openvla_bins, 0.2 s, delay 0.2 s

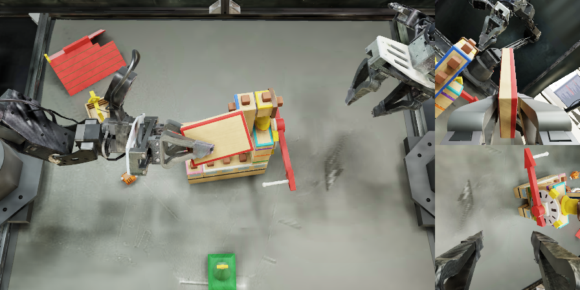R 241 -66 696, -48 43 77, -88 -30 -38, 53. L -16 0 637, 100 -2 -2, -1 36 -93, 15. Camera 839, 0 -38 -92

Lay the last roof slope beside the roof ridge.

128 128 128 128 128 128 254 122 138 144 123 119 134 0
